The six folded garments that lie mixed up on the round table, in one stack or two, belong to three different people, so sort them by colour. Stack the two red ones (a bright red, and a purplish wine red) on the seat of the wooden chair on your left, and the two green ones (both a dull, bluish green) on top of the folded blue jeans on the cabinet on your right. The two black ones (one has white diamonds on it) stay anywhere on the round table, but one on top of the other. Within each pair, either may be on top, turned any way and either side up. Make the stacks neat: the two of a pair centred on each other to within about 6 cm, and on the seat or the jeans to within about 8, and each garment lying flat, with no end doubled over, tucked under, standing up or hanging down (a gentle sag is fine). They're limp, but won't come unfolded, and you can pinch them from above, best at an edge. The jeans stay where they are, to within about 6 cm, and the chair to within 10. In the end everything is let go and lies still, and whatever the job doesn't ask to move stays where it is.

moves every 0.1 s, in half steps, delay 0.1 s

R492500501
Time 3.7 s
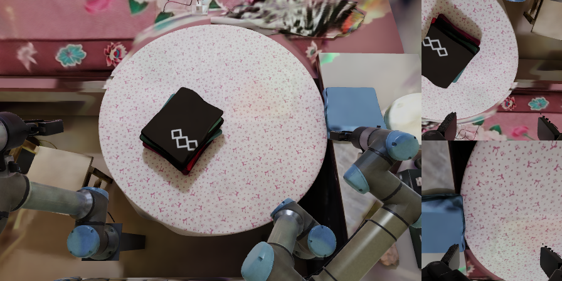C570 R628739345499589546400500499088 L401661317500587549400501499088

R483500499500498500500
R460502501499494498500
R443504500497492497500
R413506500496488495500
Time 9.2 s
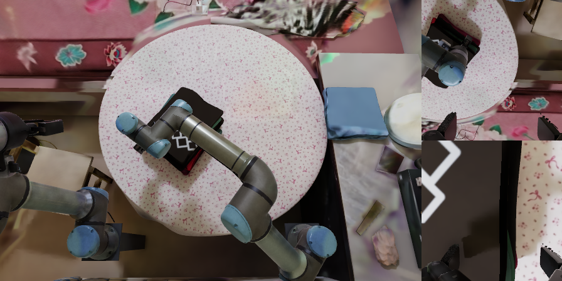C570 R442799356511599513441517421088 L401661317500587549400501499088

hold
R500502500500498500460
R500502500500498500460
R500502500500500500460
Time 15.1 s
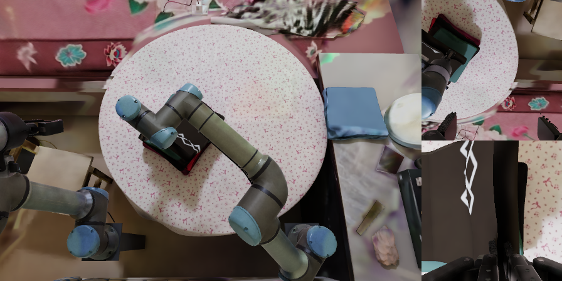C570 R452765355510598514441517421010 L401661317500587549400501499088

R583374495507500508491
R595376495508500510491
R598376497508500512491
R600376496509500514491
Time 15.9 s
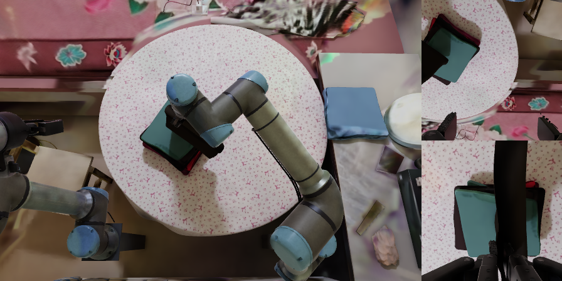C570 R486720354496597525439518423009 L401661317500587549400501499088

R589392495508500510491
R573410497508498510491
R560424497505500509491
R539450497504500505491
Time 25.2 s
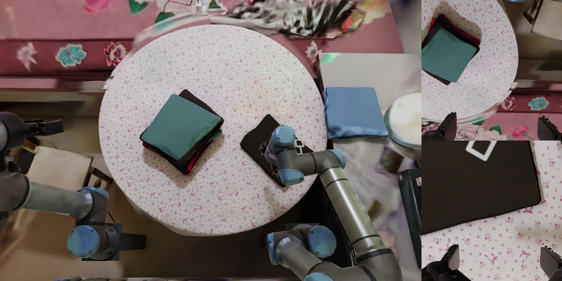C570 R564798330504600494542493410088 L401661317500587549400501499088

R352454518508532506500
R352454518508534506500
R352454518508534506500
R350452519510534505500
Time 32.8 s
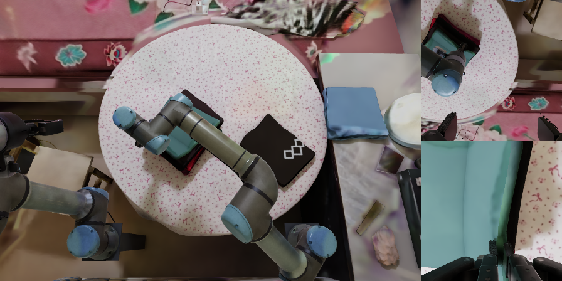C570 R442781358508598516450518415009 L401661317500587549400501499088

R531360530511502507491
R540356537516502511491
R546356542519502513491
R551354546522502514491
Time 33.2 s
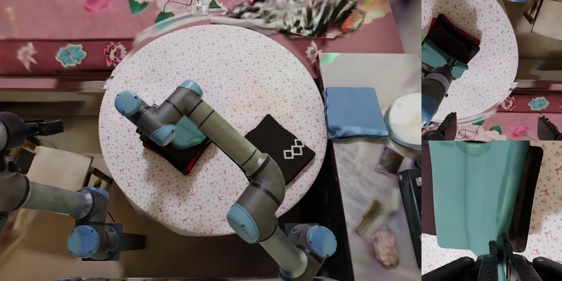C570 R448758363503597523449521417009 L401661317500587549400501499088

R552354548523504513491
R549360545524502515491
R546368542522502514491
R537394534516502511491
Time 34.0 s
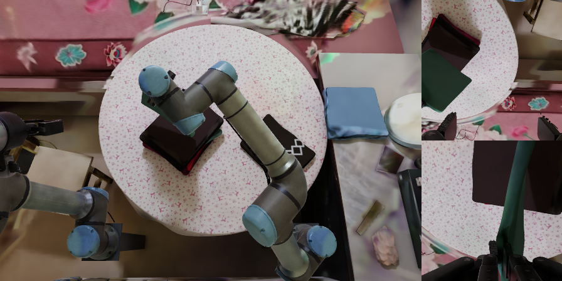C570 R462718376491589544443532424009 L401661317500587549400501499088

R501492504
hold
hold
R501504502
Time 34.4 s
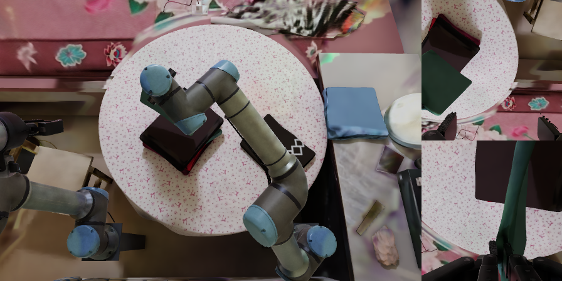C570 R463716376491589545443532424009 L401661317500587549400501499088

R501504502
hold
hold
hold
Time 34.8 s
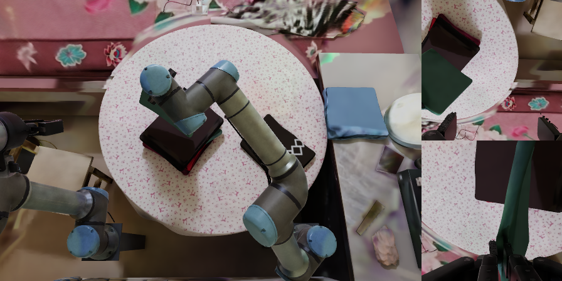C570 R463716377491589545443532424009 L401661317500587549400501499088

hold
hold
hold
hold
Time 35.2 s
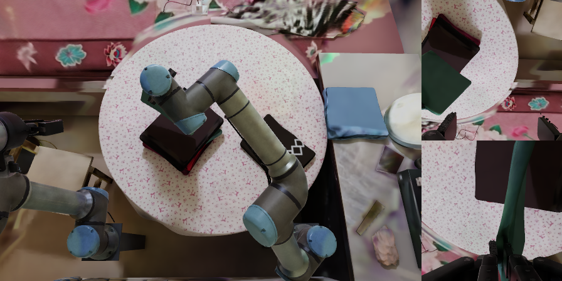C570 R463716377491589545443532424009 L401661317500587549400501499088

hold
hold
hold
hold
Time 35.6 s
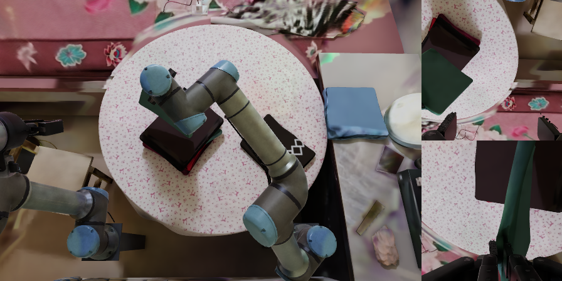C570 R463716377491589545443532424009 L401661317500587549400501499088

R506500498
R512500498
R527500499498502501491
R540500501499504503491
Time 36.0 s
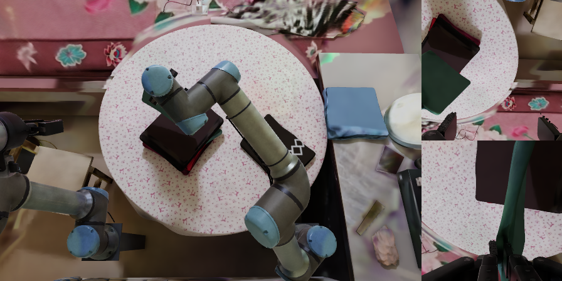C570 R464716377491589545443532424009 L401661317500587549400501499088

R562502502499506503491
R575504504501508502491
R595504506498508501491
R608506506499510503491
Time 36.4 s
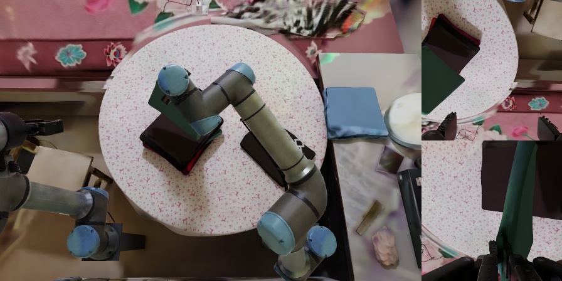C570 R476717377492589545440531427009 L401661317500587549400501499088

R629506507499512503491
R640508508499514503491
R651508510499514503491
R655510509499516503491
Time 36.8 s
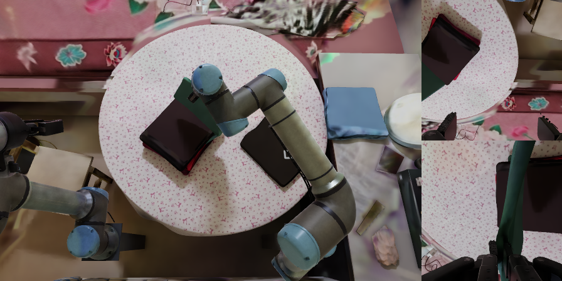C570 R503719379495589544433530432009 L401661317500587549400501499088

R657508509499516503491
R657508509499516503491
R656508511499514503491
R658510510499516503491
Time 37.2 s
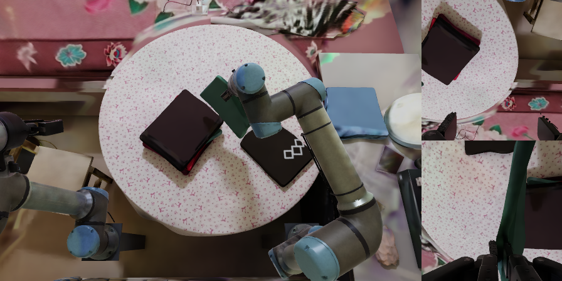C570 R533720381498590544426528439009 L401661317500587549400501499088

R658510510499516503491
R658510510499516503491
R656510511499514503491
R656510511499514503491
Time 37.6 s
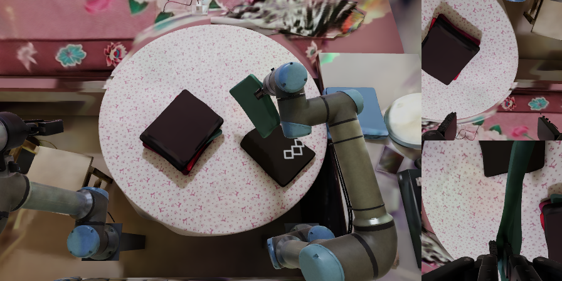C570 R562722383501590544420527447009 L401661317500587549400501499088

R658510510499516503491
R658510510499516503491
R658510510497516503491
R656510511497514503491
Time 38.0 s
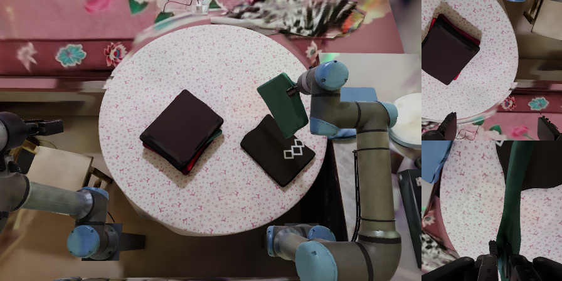C570 R588724385504590543415525454009 L401661317500587549400501499088

R658510510499514503491
R658512510499516503491
R658510510499516503491
R656510511497516503491
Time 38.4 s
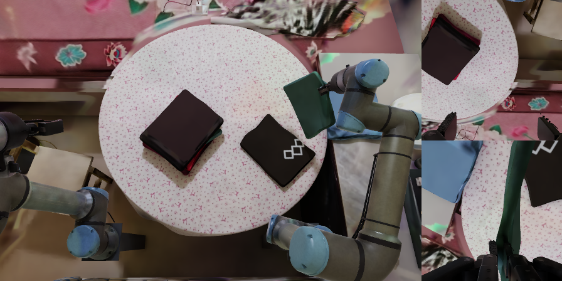C570 R620726387507591541410523464009 L401661317500587549400501499088

R656510511499514503491
R656512513499516503491
R658512512499516503491
R658510512499516503491
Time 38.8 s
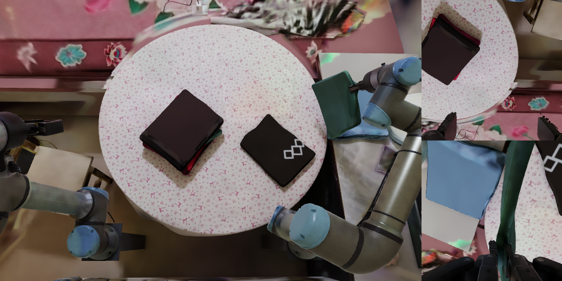C570 R646727388509591540407522471009 L401661317500587549400501499088

R658510512499514503491
R658512512499514503491
R658512512499514504491
R658512512497516505491
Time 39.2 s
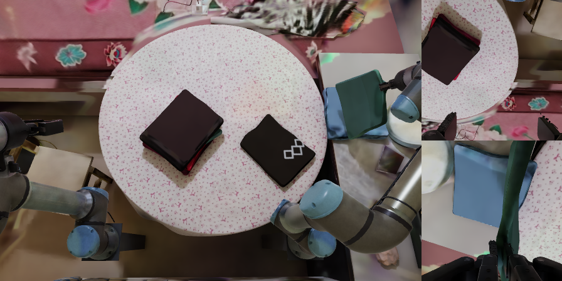C570 R675729390512592538404521480009 L401661317500587549400501499088

R658512512497516503491
R658512512499516503491
R658514510499516503491
R656512513499516504491
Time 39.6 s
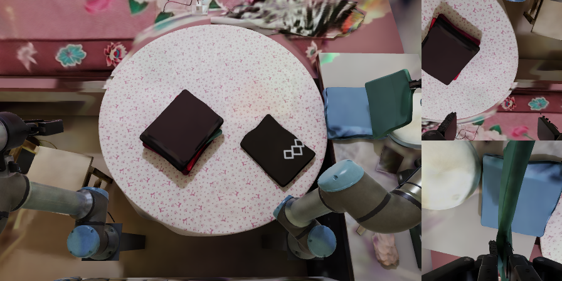C570 R704730392514592536402519490009 L401661317500587549400501499088

R640516514499514503491
R623520516499512503491
R587528519499512503491
R566530522499512503491
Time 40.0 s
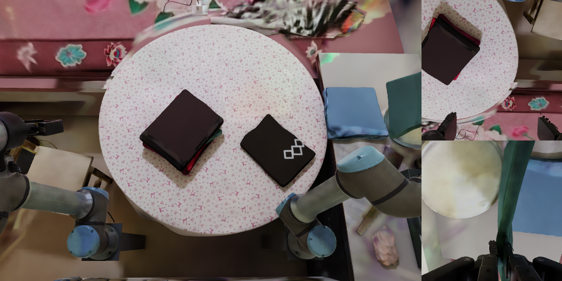C570 R729733395516593534402517498009 L401661317500587549400501499088

R528536527499510503491
R508540529499506503491
R469548534498504501491
R447554537498504501491
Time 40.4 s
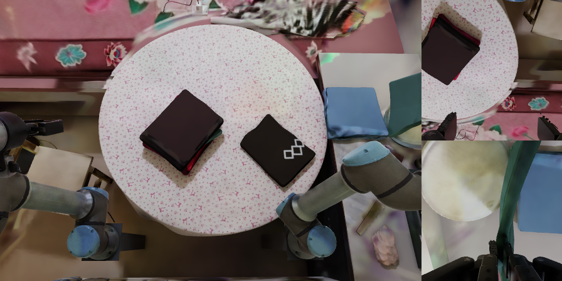C570 R734739399517593532401516504009 L401661317500587549400501499088

R414560539496504501491
R397562539494502502491
R382568539487500500491
R382572539485500501491
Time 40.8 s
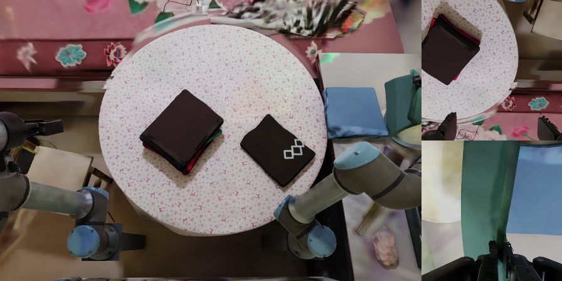C570 R719750406517594529401516505009 L401661317500587549400501499088

R386576538481500500491
R387582536479500501491
R394586536477500499491
R395592533477500501491
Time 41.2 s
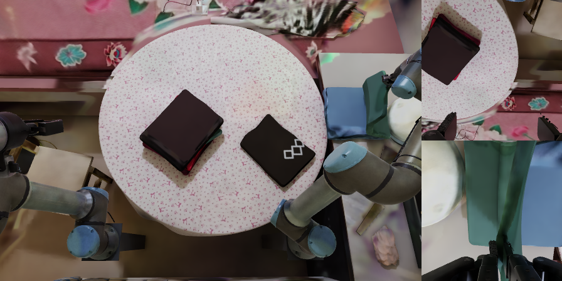C570 R698763413517597518401517502009 L401661317500587549400501499088

R403596531479500501491
R405600530479500501491
R413600529484502501492
R417600528485502501492
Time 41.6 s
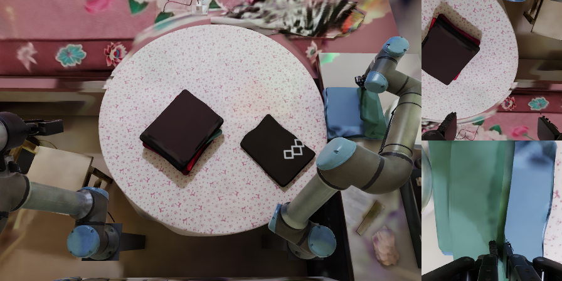C570 R678782419517598504401517500009 L401661317500587549400501499088

R428596524492500501492
R433596520
R444588517
R450580515
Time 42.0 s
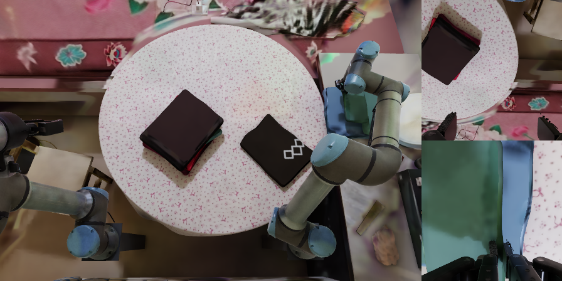C570 R666799423517599500401517499009 L401661317500587549400501499088

R464568512
R470560510
R479546507
R483538506
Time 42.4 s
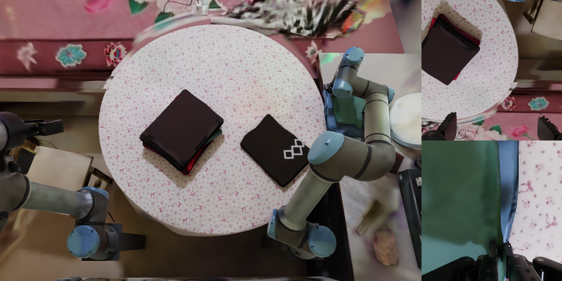C570 R660809425517599500401517499009 L401661317500587549400501499088

R490526501
R494520500
R497510499498502501522
R498506501498502501522
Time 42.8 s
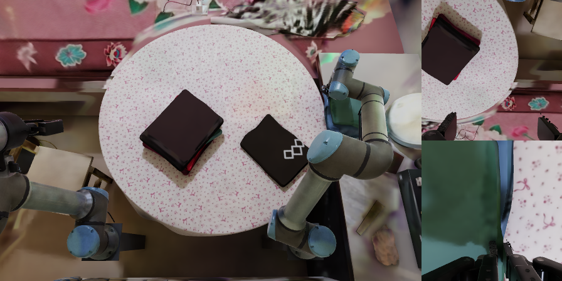C570 R659812425517599500401517499009 L401661317500587549400501499088

R498504501498500501522
R498504501500500500512
R498504501
hold
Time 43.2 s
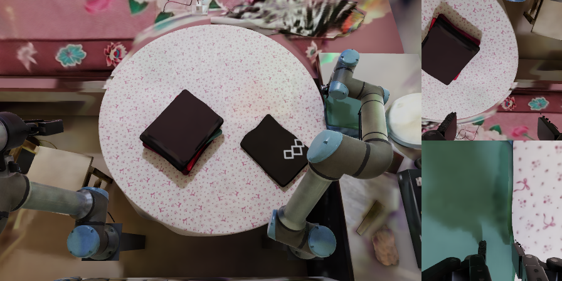C570 R659812425517599500401517499031 L401661317500587549400501499088

hold
hold
hold
hold
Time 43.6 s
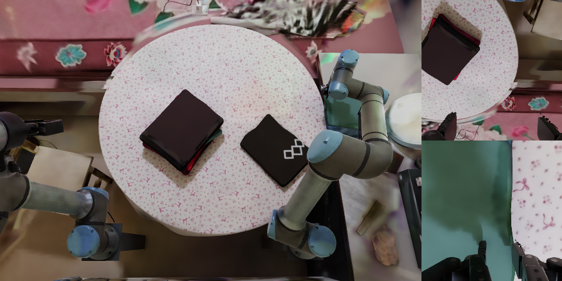C570 R659813425517599500401517499031 L401661317500587549400501499088

hold
hold
R500492500500500500540
R500482500500500500540
R492466496500498500540
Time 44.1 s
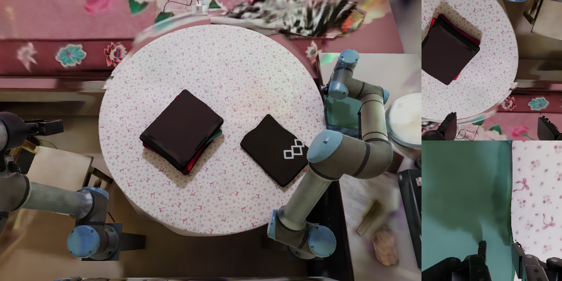C570 R659812425517599499401517499044 L401661317500587549400501499088

R484452495500498500540
R461442486500496500531
R445440481502494499519
R418438469503490501506
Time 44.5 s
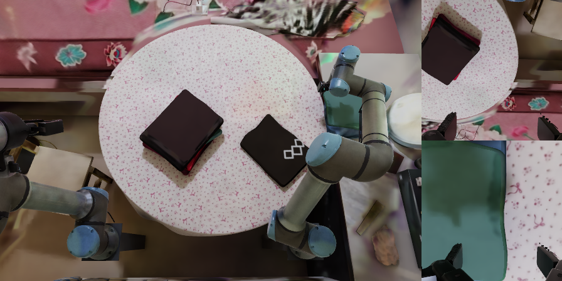C570 R654804424517599499401517498085 L401661317500587549400501499088

R401440464503488501500
R375450453503486501500
R362460447503484501500
R350470443503482501500
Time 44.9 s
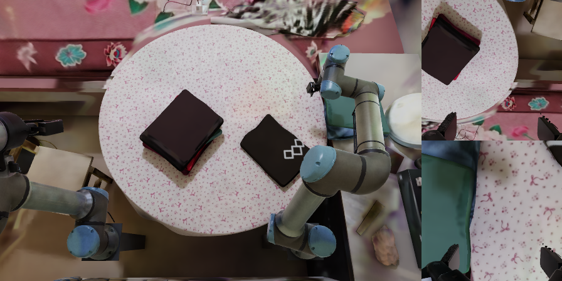C570 R635795417516599502402516490088 L401661317500587549400501499088

R348472443503482501500
R346474442503482501500
R348472443503482503500
R347474441503482503500
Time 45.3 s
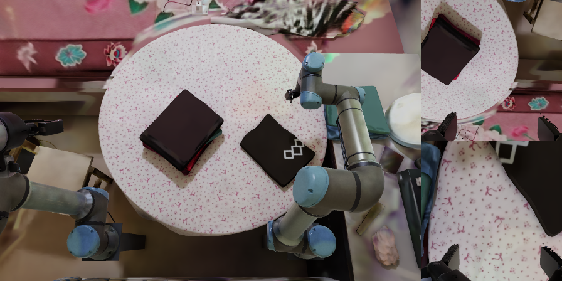C570 R607790406515599505403516479088 L401661317500587549400501499088

R347474441503482503500
R347474441503482501500
R347474441503482501500
R347476441503482501500
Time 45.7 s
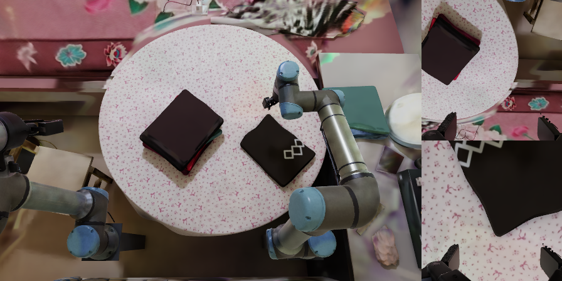C570 R579785396513599509406515468088 L401661317500587549400501499088

R347476441503482501500
R347474441503482501500
R348472443503484501500
R350472443503484503500
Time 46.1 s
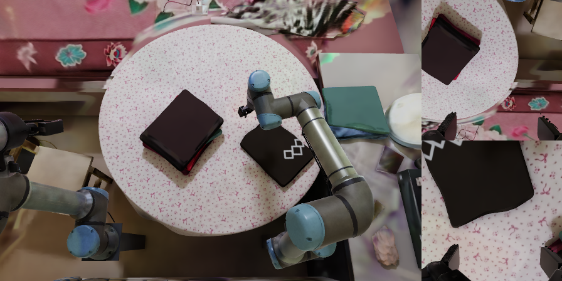C570 R551781385511599511410515458088 L401661317500587549400501499088

R348476443503482503500
R347476441503482501500
R346476442503482501500
R348476443503482501500
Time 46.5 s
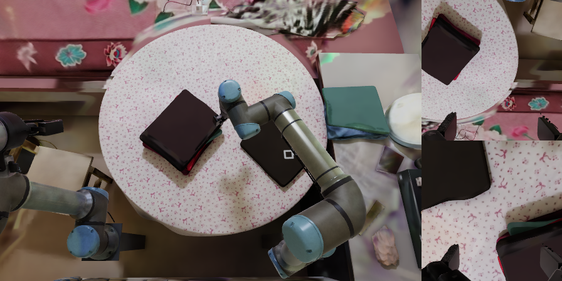C570 R519776373508599514416514447088 L401661317500587549400501499088

R348478443503482501500
R348478443503482501500
R348476443503482501500
R348476443503482501500
